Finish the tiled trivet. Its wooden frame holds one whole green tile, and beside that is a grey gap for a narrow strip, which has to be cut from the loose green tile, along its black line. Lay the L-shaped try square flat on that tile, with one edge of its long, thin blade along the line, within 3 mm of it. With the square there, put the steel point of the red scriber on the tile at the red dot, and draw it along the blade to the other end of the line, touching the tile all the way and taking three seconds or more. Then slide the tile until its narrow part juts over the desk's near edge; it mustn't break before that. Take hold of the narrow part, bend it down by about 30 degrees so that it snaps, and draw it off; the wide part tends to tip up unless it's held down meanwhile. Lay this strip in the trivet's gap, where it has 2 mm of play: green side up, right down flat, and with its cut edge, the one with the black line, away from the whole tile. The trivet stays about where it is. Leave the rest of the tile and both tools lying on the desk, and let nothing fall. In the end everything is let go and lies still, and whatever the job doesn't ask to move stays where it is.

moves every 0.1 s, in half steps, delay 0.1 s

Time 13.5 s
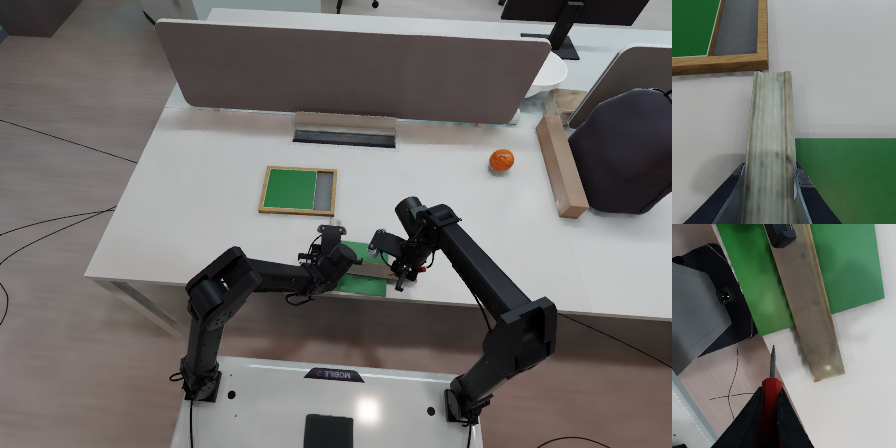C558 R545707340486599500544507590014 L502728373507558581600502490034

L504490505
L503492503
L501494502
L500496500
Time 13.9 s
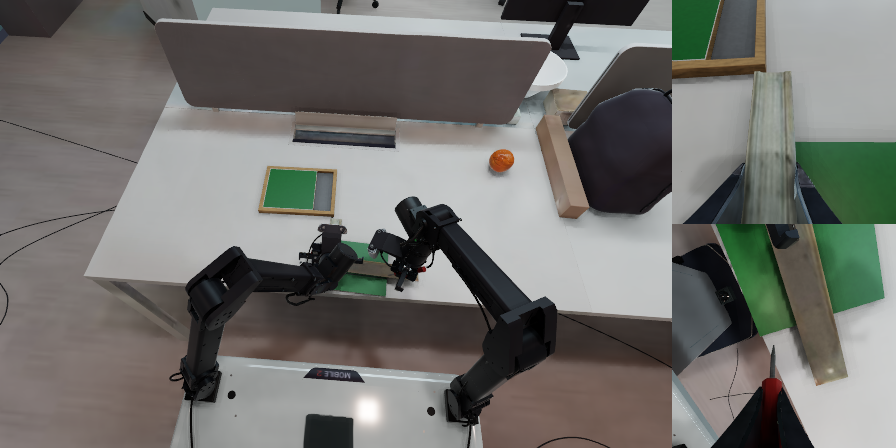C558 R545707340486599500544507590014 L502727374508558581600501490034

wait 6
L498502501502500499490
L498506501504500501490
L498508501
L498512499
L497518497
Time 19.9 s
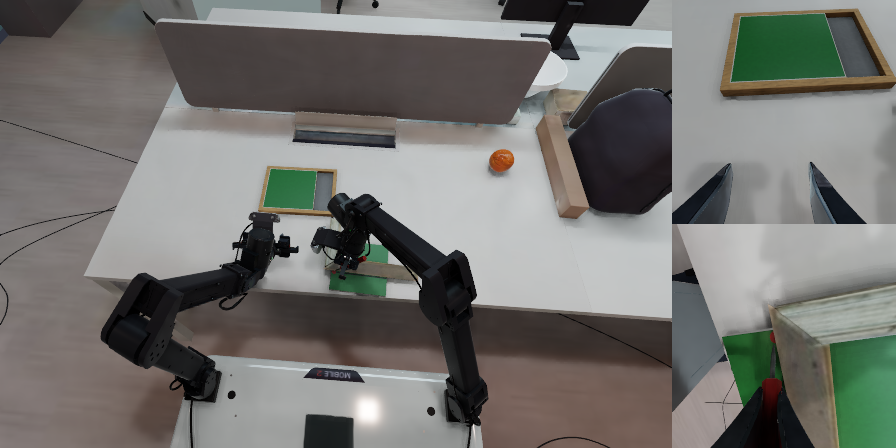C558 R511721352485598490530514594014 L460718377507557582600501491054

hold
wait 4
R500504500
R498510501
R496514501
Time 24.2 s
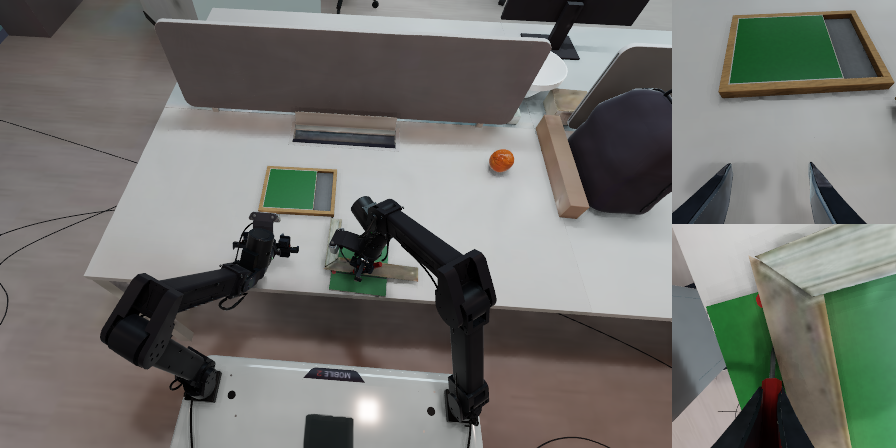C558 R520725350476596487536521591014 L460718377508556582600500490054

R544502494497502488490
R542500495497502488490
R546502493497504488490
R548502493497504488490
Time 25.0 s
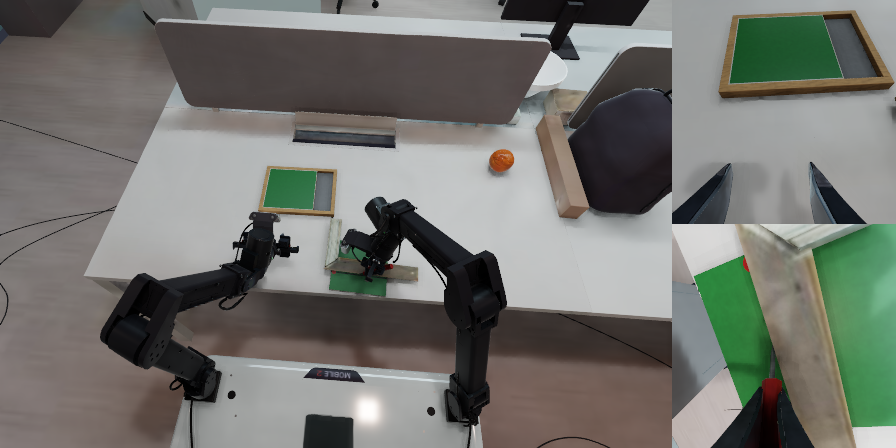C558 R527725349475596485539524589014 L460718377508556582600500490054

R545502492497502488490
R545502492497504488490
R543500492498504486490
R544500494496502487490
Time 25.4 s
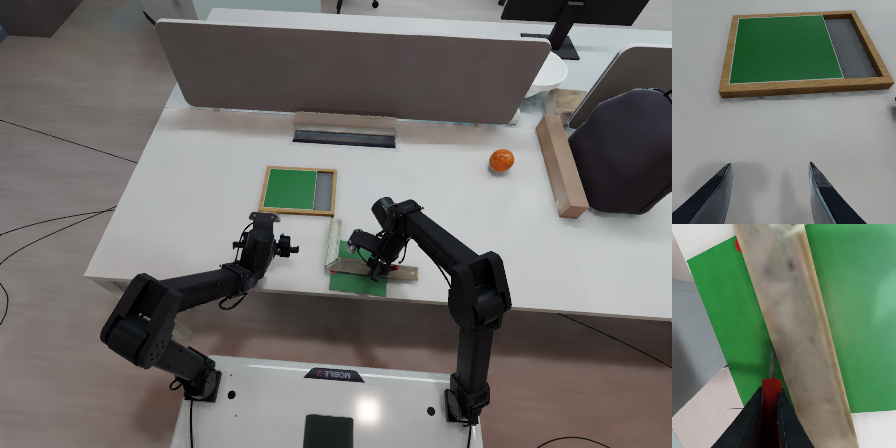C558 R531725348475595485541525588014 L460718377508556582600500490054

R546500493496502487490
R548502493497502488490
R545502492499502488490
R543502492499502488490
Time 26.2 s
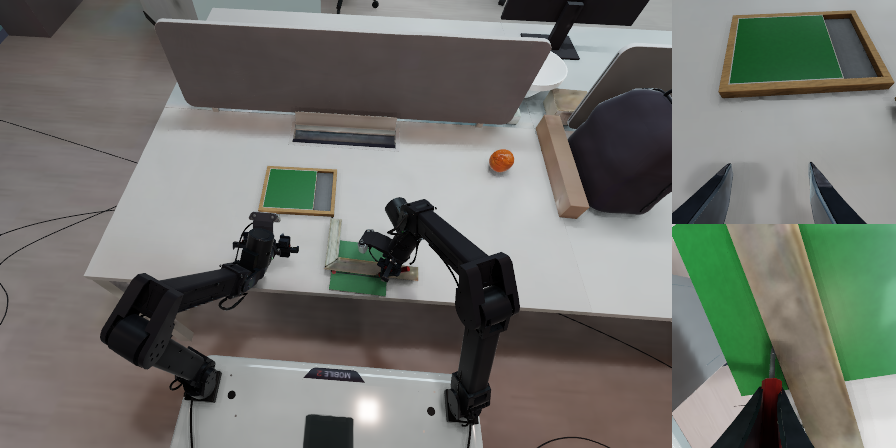C558 R537725348474595483544527586014 L460718377508556582600500490054

R543502492497502488490
R543502492496502487490
R543500492496502487490
R543500492496502487490
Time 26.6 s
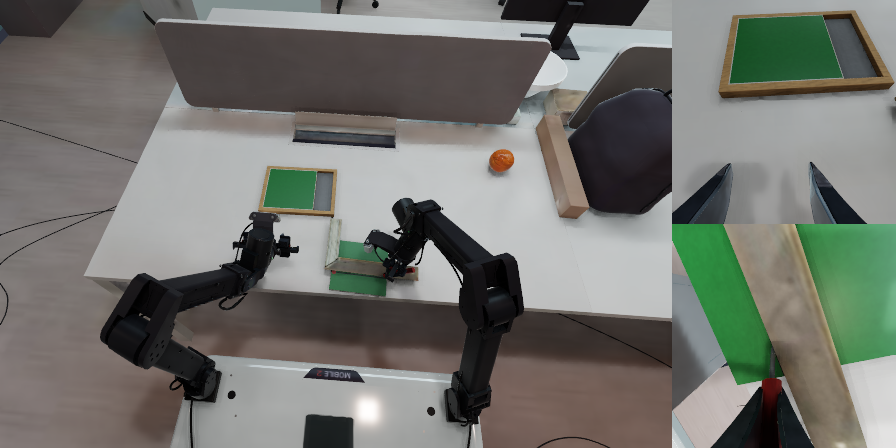C558 R541725347473595482545529584014 L460718377508556582600500490054

R543502492499502488490
R541502491499502488490
R540502493499500488490
R533502493497500488490
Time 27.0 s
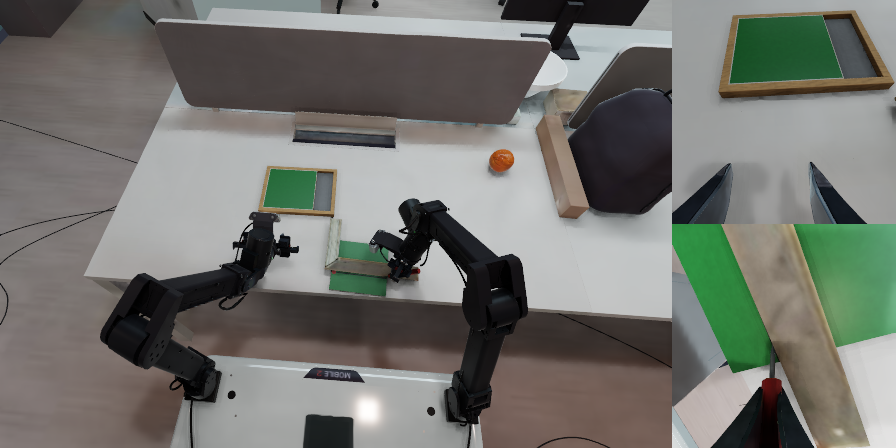C558 R544725347473595482547529583014 L460718377508556582600500490054

R529502494498500486490
R525500493499500488490
R523500494499498488490
R523502494499498488490
R523500494499498488490
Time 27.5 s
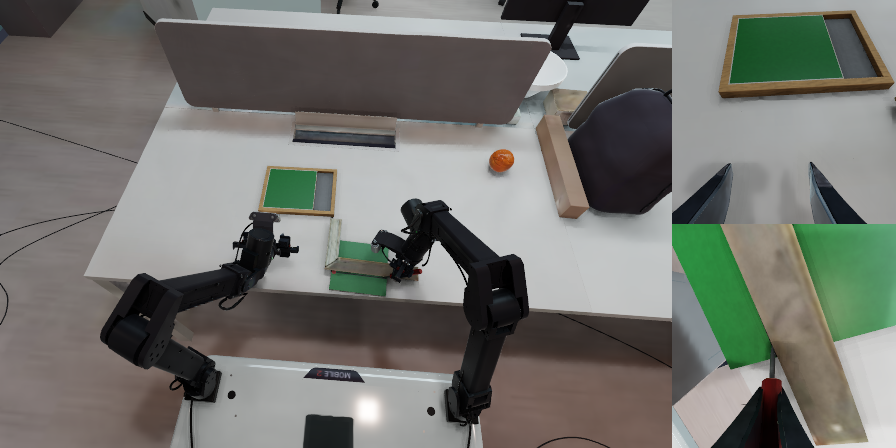C558 R545725347473595482547530583014 L460718377508556582600500490054

R522500496499500488490
R516502498498500492490
R510502497
R504502499
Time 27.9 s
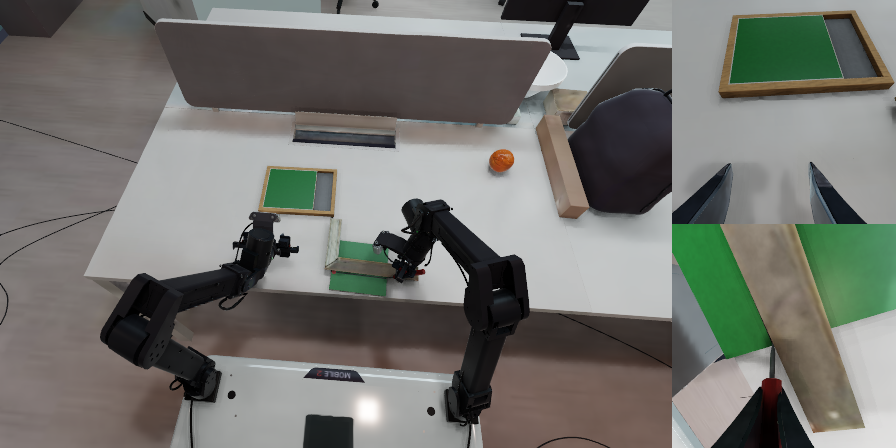C558 R548725346477595481548528583014 L460718377508556582600500490054

hold
hold
hold
R490496501500500506490
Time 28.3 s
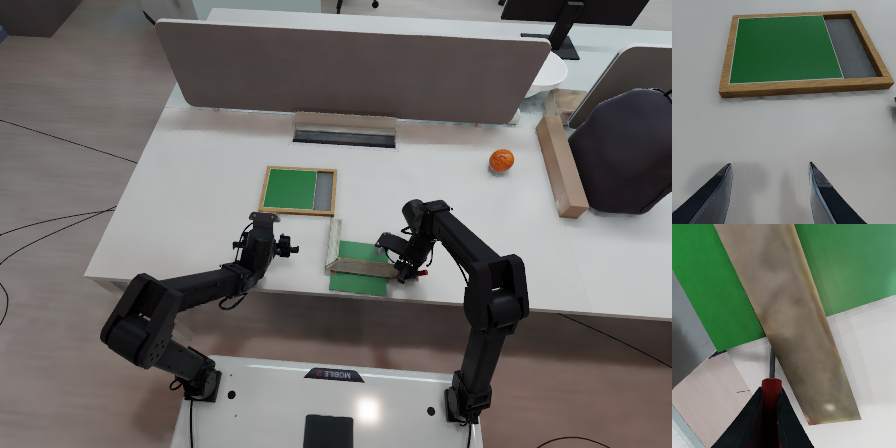C558 R550726346482596480549526583014 L460718377508556582600500490054

R480490503501500510490
R482490503501500510490
R488492501502502508490
R494496500
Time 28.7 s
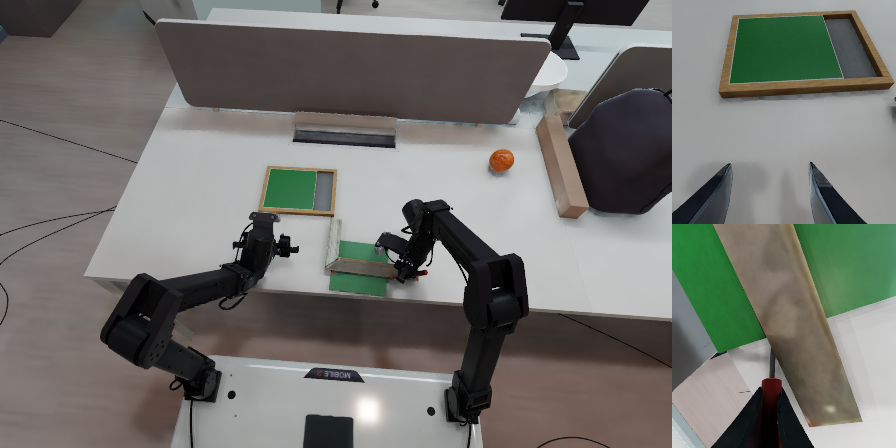C558 R549726346480596480549528583014 L460718377508556582600500490054

R496498501
hold
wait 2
R503488497
R509476495
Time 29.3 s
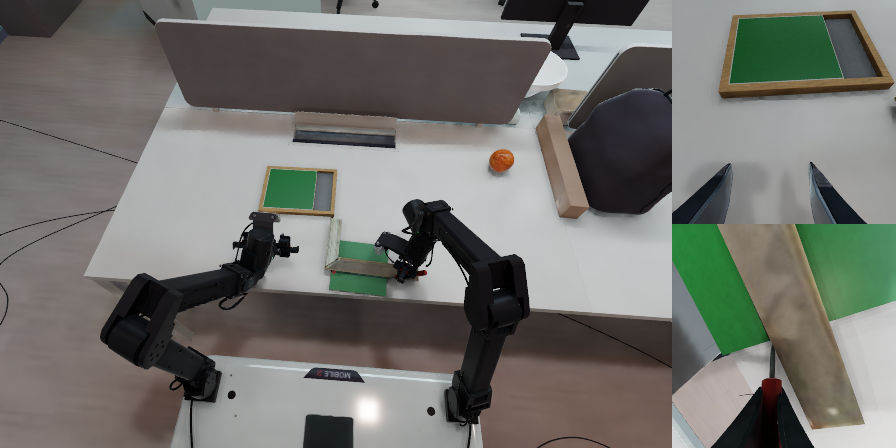C558 R549725346478596481549528583014 L460718377508556582600500490054

R517462493
R523454492
R524460496502498501490
R523470500505498505490
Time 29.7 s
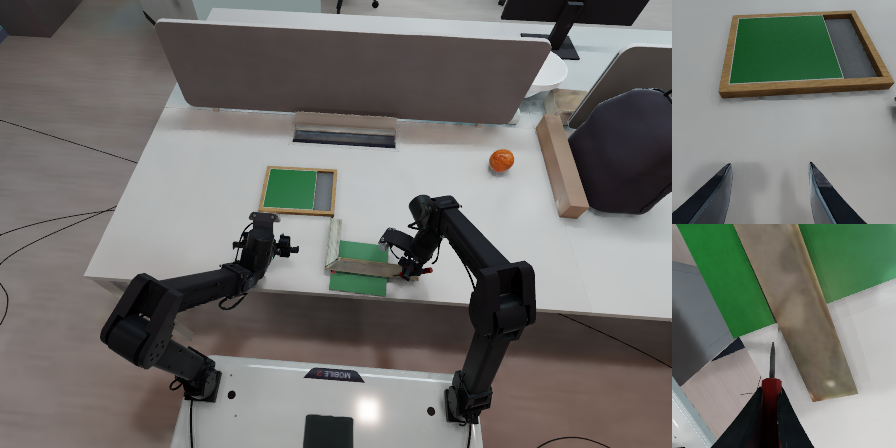C558 R551718345478596482549527583014 L460718377508556582600500490054

R519488516514500513490
R516500529522500521490
R518512551537502535490
R521514569550502546490
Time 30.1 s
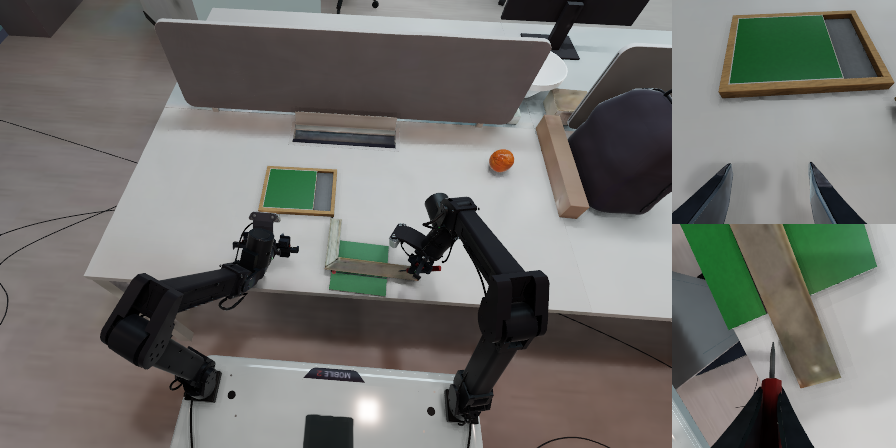C558 R555717347468594491548524584014 L460718377508556582600500490054

R522514579558504552490
R521512583561502554490
R516508574555502547490
R514504567549502542490
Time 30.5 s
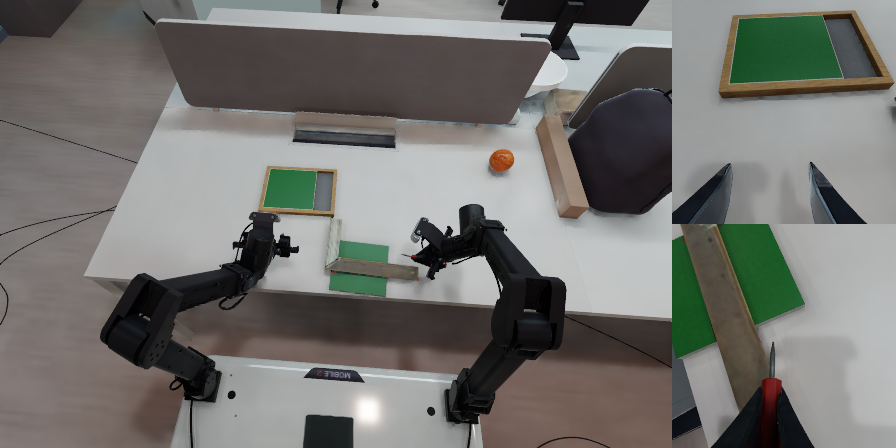C558 R560721359441578522548512587014 L460718377508556582600500490054

R510508551538500533490
R507512540532500526490
R504524528521500517490 L522502496496500499500
R501534520515500510490 L544504494492500500500
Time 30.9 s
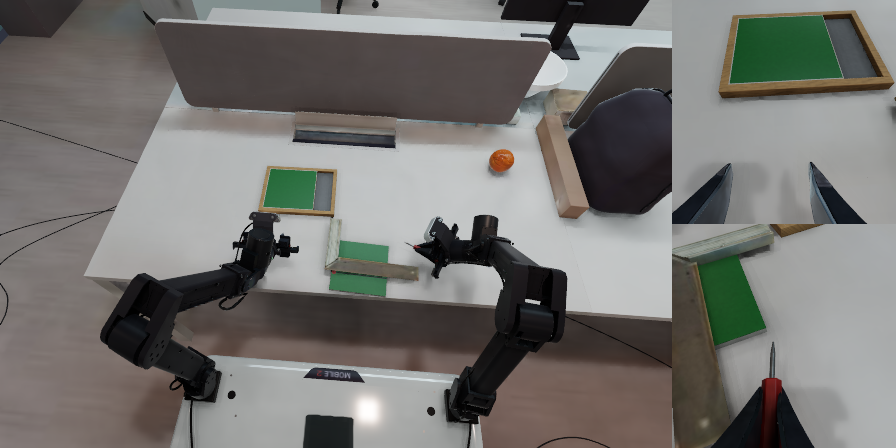C558 R563724367428559538548502588014 L460718377508556582600501490054

R501536512508500506490 L587508486484498500500
R500534508505500503490 L615514481476496503500
R500528506 L628516475472496504500
R499526504 L623518472470494504500
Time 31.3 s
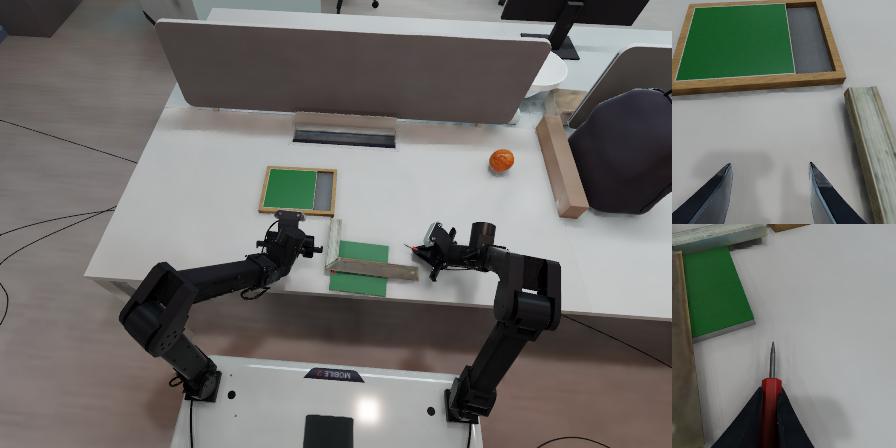C558 R563730369427555540548500588014 L479718375509564576599500488054

R499516502 L599516475474494505500
R499508502 L581514478479494506500
R500508500 L550512484485494506500
R500508500 L532510489489494505500
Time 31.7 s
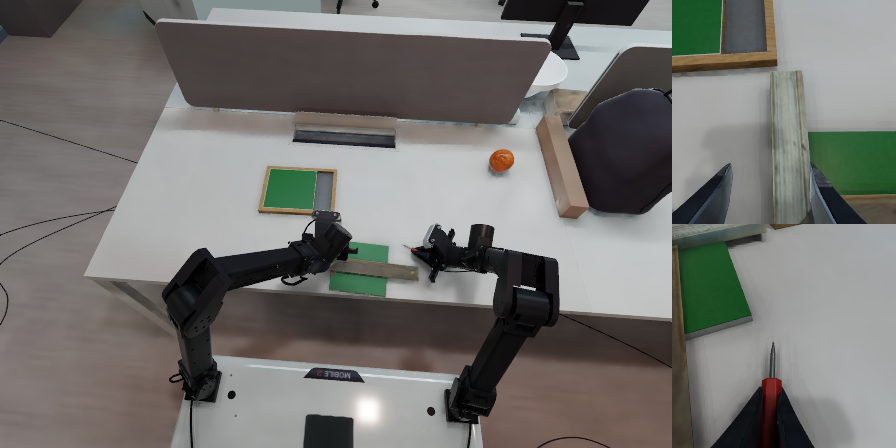C558 R563732370426554541548499588014 L500720371508574567599499489054

R500508500498500501520 L511506495495494504500
R500508500498500501520 L499504498
R500506500500500500517 L496502499
L496502499
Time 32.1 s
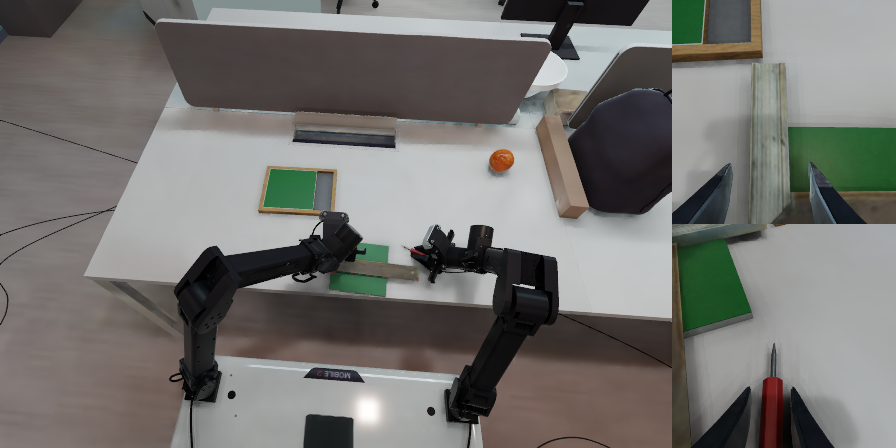C558 R563733369426554540548500588031 L503721371507576564600499490054

L496502499
L496502499
hold
hold
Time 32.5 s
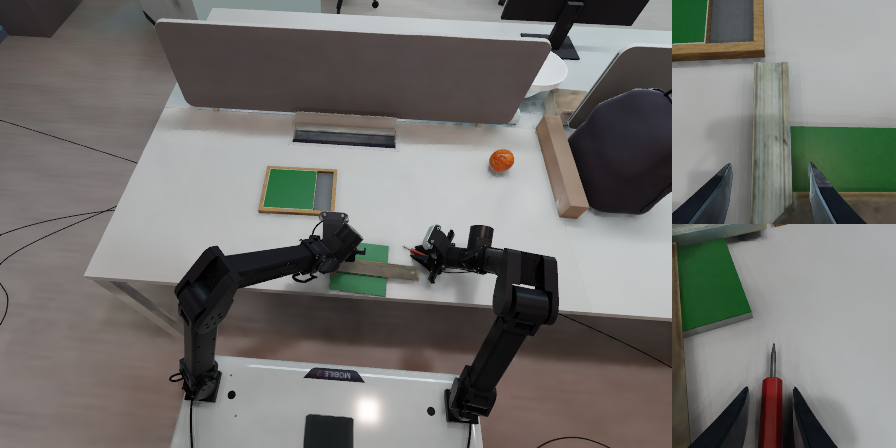C558 R563733369426554541548500588033 L503721370506576564600500491054

hold
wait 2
R500480500 L500512508
R500460500 L500524516
R499440498502498499500 L501534518
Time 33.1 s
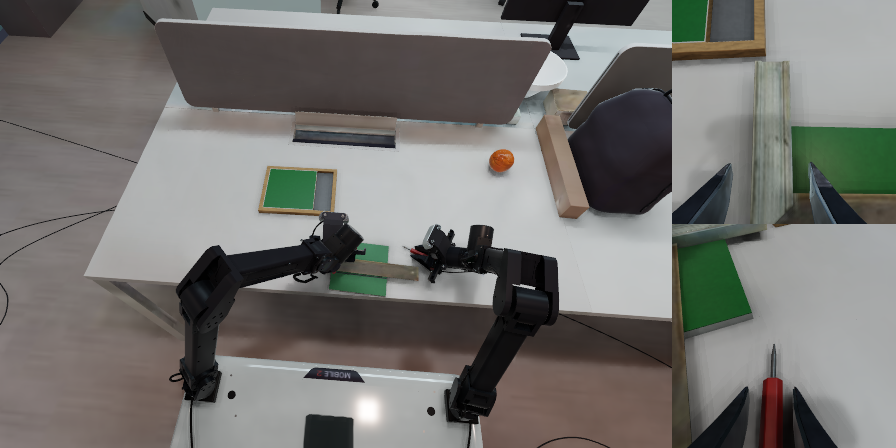C558 R563732369426554540548500588033 L503722371505577564600501492054

R499432496504498499500 L502536516
R492448486510494499500 L503532510
R488464480516490498500 L503528503
R478480465530480496505 L502516501
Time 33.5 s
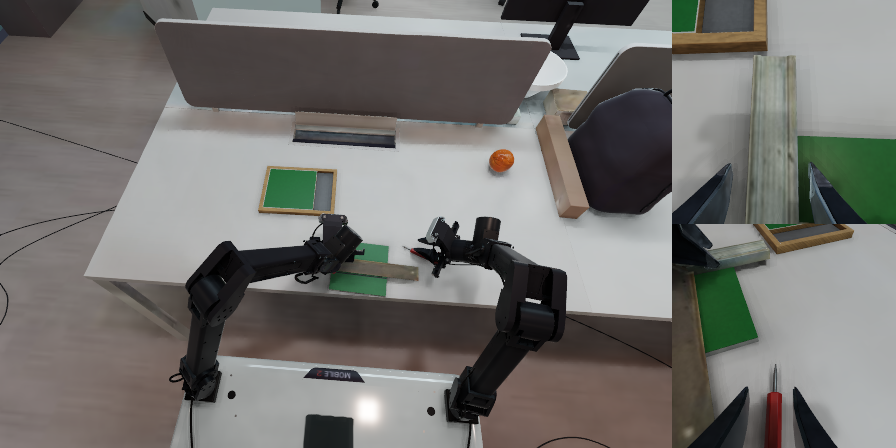C558 R562722369426553542547496588033 L502728373504576565600501493054

R471482456546472493505 L502508499
R460484437566462490506
R451486422582456488500
R448492411589456486500
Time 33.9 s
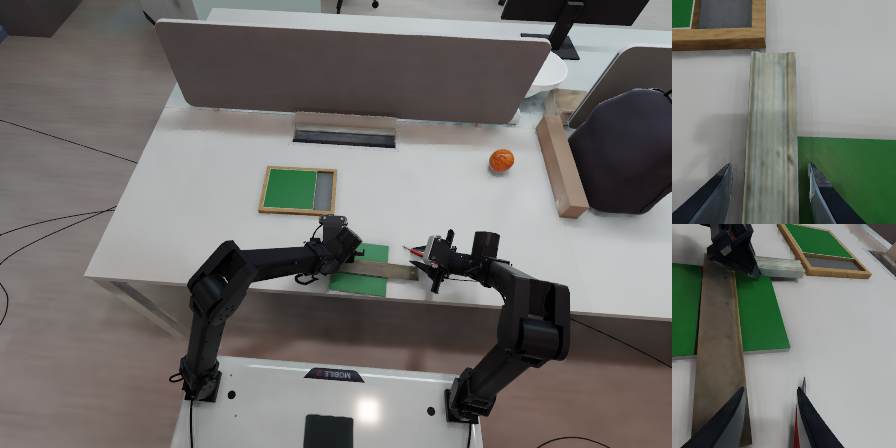C558 R557720358421545542530468590039 L502729374504576565600501493054

R452496408591458485500
R456500402589460486500 L502502499500504500460
R457504398587460486500 L500500500500502500460
R464506406580466488500 L500500500500502500460
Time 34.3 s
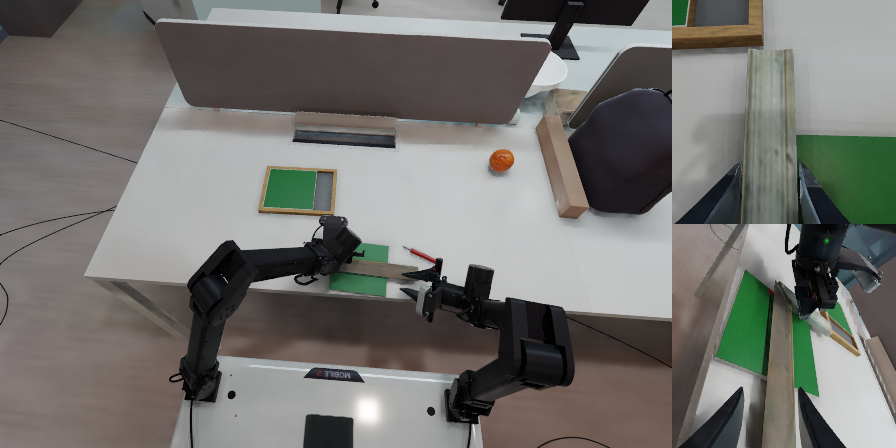C558 R548721339414530541505425566040 L503730373505576565600501492038

R469508419572472490500 L500498500499500498467
R480516443562478493500 L500498500500500500467
R485522461554480493500 L500500500500500500467
R493528481550484492500
